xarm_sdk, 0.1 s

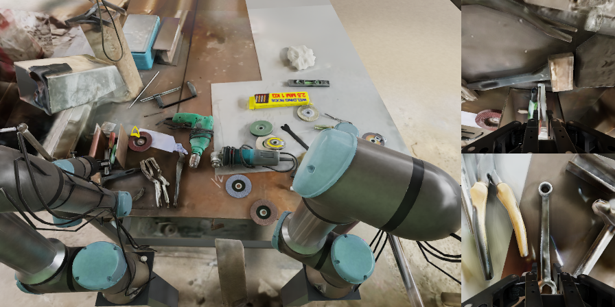R 331 -361 17, 1 0 -100, -96 -30 0, 28. L 406 485 73, 61 8 -79, -12 99 0, 15. Camera -160 -17 969, 55 0 -83, -2 -100 -1
right.set_servo_cartesian([331.3, -361.5, 17.0, -179.8, -0.2, -72.8])
right.set_gripper_position(271)
left.set_servo_cartesian([405.8, 484.7, 72.6, 179.8, 38.0, -173.4])
left.set_gripper_position(146)

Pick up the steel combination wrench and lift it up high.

right.set_servo_cartesian([331.4, -361.5, 15.1, -179.7, -0.2, -72.7])
right.set_gripper_position(275)
left.set_servo_cartesian([394.4, 484.1, 94.6, 179.8, 38.0, -173.4])
left.set_gripper_position(142)
